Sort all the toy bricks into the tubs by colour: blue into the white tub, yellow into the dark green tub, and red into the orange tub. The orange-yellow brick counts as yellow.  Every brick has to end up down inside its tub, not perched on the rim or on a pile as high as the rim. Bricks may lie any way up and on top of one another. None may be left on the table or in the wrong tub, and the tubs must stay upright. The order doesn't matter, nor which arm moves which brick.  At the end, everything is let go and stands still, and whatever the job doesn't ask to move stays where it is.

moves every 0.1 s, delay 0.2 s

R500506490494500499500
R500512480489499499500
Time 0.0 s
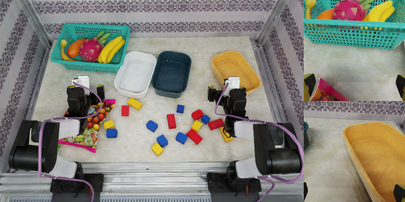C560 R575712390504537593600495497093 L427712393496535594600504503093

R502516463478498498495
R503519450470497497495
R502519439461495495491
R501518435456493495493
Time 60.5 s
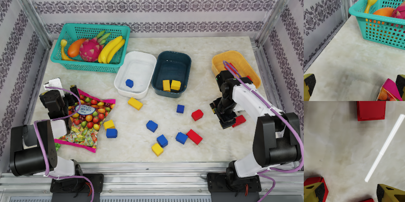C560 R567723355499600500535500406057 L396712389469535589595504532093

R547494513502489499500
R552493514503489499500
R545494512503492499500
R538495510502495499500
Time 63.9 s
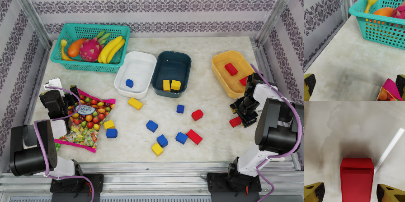C560 R592734360499600502542502409057 L396712389469535589595504532093

R499505497
R499502499
hold
hold
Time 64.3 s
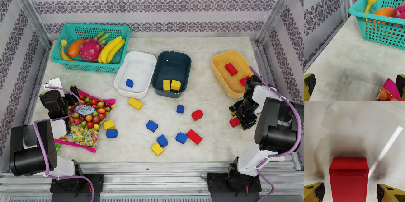C560 R591736358499600499542500409057 L396712389469535589595504532093

hold
R500500499500500500460
R500500499500500500460
R500500500500500500462
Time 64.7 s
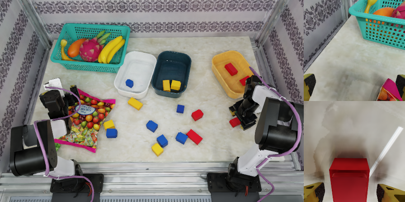C560 R591736358499600500542500409047 L396712389469535589595504532093

R500499500500500500470
R500499500500500500470
R500499500500500500470
R499488498
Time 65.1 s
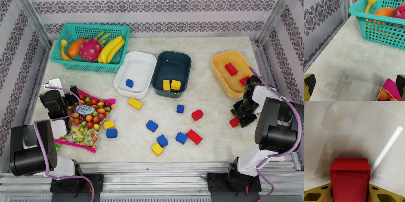C560 R591736358499600500542500409031 L396712389469535589595504532093

R498477496499500500490
R498463498498501500490
R497448502497501500490
R498440520498502500490
R497441530497503501490
R497444541498504500490
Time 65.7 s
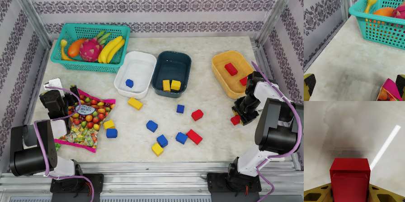C560 R591729360498600498542499409031 L396712389469535589595504532093

R497452547497505501490
R497457549498506500490
R498459551500506500490
R499470550502505499490
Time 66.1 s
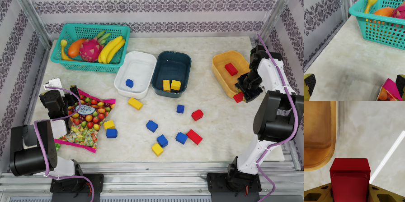C560 R592711380500600505542504409031 L396712389469535589595504532093

R500481549503505499490
R501502549506504499490
R503517551509504498490
R503538540508504498490
